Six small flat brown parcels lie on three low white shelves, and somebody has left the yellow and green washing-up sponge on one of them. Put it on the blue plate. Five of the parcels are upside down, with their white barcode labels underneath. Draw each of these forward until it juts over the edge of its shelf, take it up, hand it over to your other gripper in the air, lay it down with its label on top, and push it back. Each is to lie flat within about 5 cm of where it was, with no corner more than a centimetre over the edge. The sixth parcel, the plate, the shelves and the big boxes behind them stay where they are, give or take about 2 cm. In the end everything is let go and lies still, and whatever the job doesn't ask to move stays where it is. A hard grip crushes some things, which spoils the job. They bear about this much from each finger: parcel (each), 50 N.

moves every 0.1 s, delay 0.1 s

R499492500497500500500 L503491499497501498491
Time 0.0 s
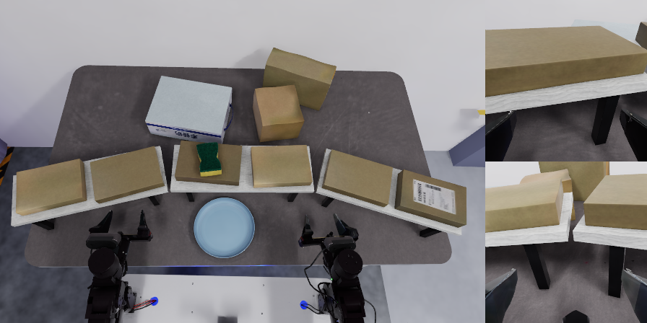C565 R569732314488524596599514509092 L425731316504522598600494497091

R498484501493500501500 L506481498494501496491
R495468508488500501500 L513461501488502492495
R492460515483501501500 L517450504482502489500
R488459527481502499500 L520447511479501489500
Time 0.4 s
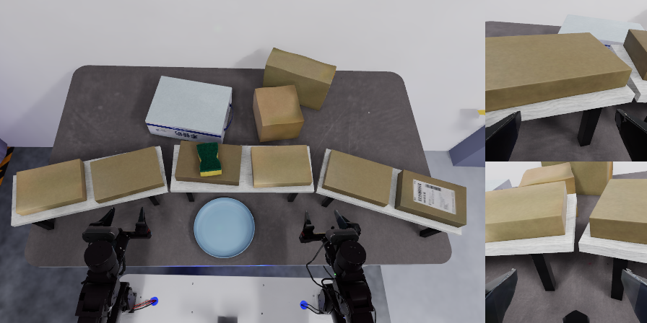C565 R567723316487535593599515508092 L429720317509532594599487495083

R485466535479502498500 L523453516477500490500
R479477544479502496500 L527461523477499493500
R473484550480502495500 L530465528477498495500
R467497553481502493500 L535474532478497497500
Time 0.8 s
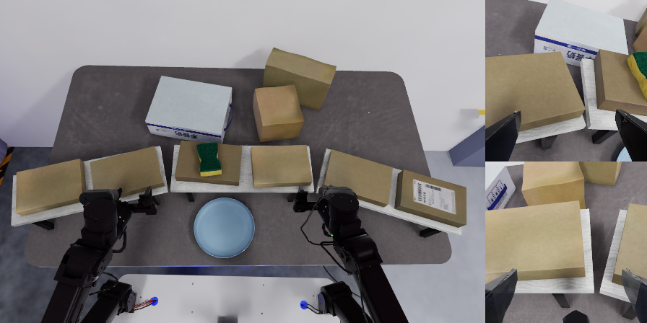C565 R560709331489558580599513504092 L439700325516556582597476498083

R463506554482502491500 L540481534478496498500
R464515546484502491500 L546493533479496501500
R467520539487502491500 L549500532480496503500
R480516522492502494500 L553512527481495505500
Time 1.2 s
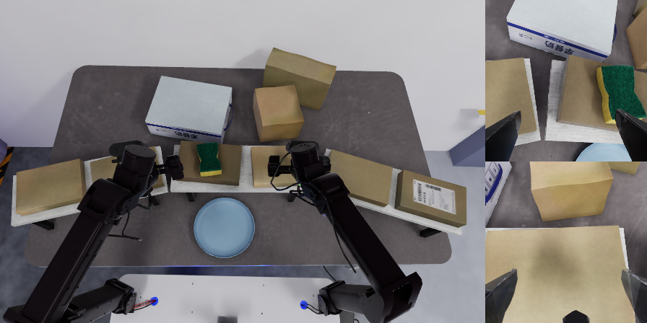C565 R545711352496575566600503502092 L458692340515575564597475506083

R491510510496501497500 L554520524482495507500
R499503503 L551528515484495508500
R500502503 L545533510486495509500
R501502502 L527524504491496508500
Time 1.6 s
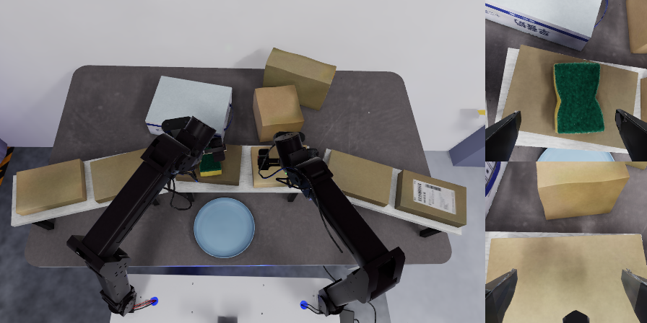C565 R541714356499579562600499502092 L481699349508588548598484513083

R501502501 L511516500495497506500
R501502501 L499506500498497503500
R501503501 L498503501
R501502501 L497504501
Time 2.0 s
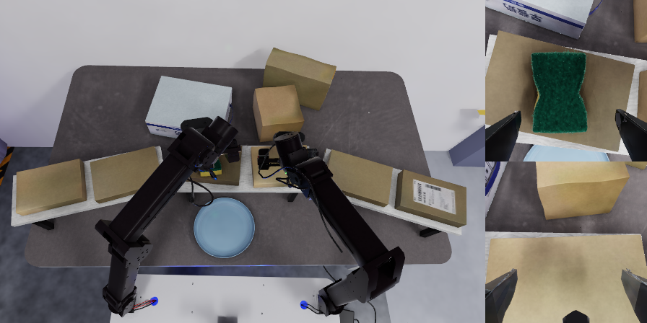C565 R541714356499579562600499502092 L486704349503590543598489516083

L497504501
L497504501
L497504501
L498503501
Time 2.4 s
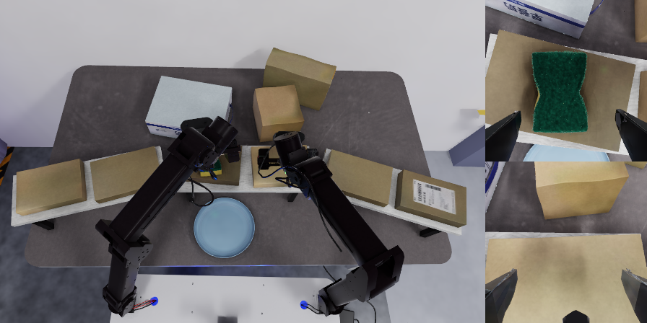C565 R541715356500579561600499502092 L486704349503591542598490516083

L499502501
hold
hold
hold
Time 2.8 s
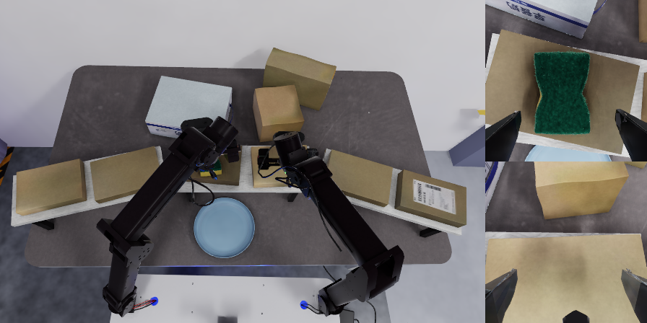C565 R541715356500579561600499501092 L486705349501591542598491517083

R499499507 L499505502499500501500
R499499515 L499510504
R499500529 L499521508497500502500
R498502539 L499529511496501503500
R499510542 L499532512495501503500
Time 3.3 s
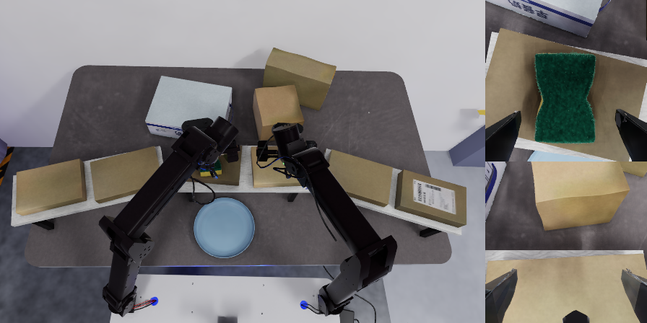C565 R540714365501579562600499500092 L485710351499592539598493518083

R500517539499499500500 L500531511495501502500
R499526529 L501521507497501501500
R498532520 L502512504
R497526509 L502505501499502500460
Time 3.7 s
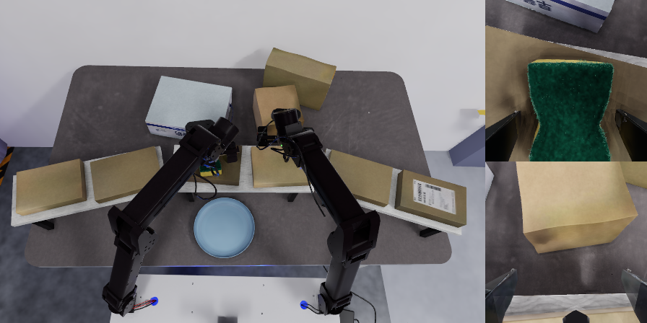C565 R542722378502579561600498499092 L484720355495594535598498519083

R497517502 L502503500499502500460
R497506493 L502502499499501499460
R497501486 L501501499499501499460
R497497478 L501499499499501499460
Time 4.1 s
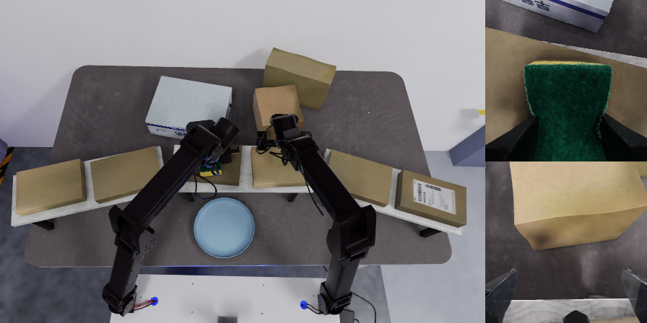C565 R542728377502579561600498499092 L484721355495594535598498518048

R497499473 L501496498499501499460
R497500468 L504486488500501500460
R497501466 L506478479
R498502470 L511476456501502499490
